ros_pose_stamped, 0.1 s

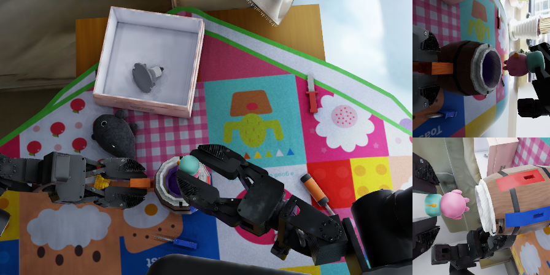R 317 28 196, 58 78 -23, -76 62 19, 33. L 314 126 66, -8 -88 -47, -100 8 1, 16. Camera 144 16 1115, 23 -2 -97, -9 -100 0
right_pose: {position: {x: 0.3169, y: 0.0276, z: 0.1961}, orientation: {x: -0.281, y: 0.734, z: 0.332, w: 0.522}}
right_gripper: {position: 0.0325}
left_pose: {position: {x: 0.3136, y: 0.1256, z: 0.0661}, orientation: {x: 0.583, y: -0.630, z: 0.345, w: 0.379}}
left_gripper: {position: 0.0161}

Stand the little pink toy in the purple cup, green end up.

right_pose: {position: {x: 0.3144, y: 0.0351, z: 0.1954}, orientation: {x: -0.310, y: 0.718, z: 0.316, w: 0.537}}
right_gripper: {position: 0.0000}
left_pose: {position: {x: 0.3138, y: 0.1254, z: 0.0663}, orientation: {x: 0.582, y: -0.630, z: 0.346, w: 0.379}}
left_gripper: {position: 0.0000}
